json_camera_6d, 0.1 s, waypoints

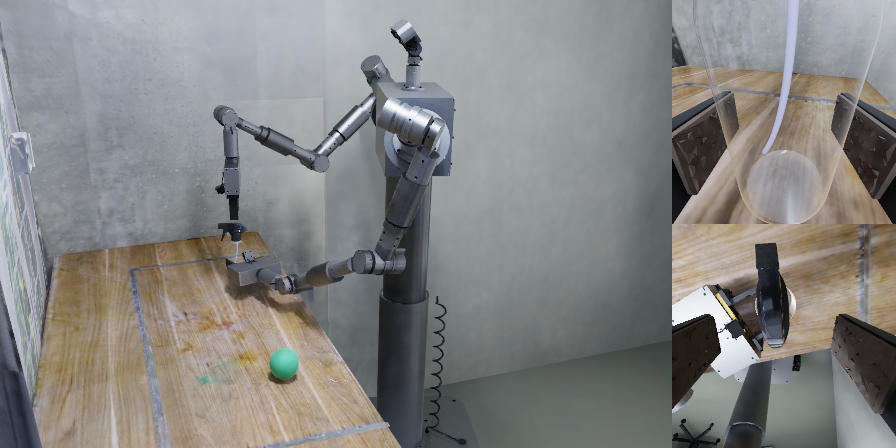R -320 -39 2055, 0 94 35, -11 -34 93, 71. L -318 119 2109, -57 -20 80, 82 -20 53, 59. Base. Camera 899, 0 -94 -34
{"right": {"position": [-0.320, -0.039, 2.055], "rotation": [-0.994, 0.036, -0.107, -0.113, -0.343, 0.932], "gripper": 0.071}, "left": {"position": [-0.318, 0.119, 2.109], "rotation": [-0.051, -0.959, -0.280, 0.823, -0.199, 0.533], "gripper": 0.059}, "base": [0.000, 0.000, 0.000]}

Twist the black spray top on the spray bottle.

{"right": {"position": [-0.321, -0.013, 2.062], "rotation": [-0.988, 0.047, -0.145, -0.152, -0.344, 0.926], "gripper": 0.058}, "left": {"position": [-0.318, 0.119, 2.109], "rotation": [-0.053, -0.959, -0.280, 0.823, -0.201, 0.531], "gripper": 0.048}, "base": [0.000, 0.000, 0.001]}
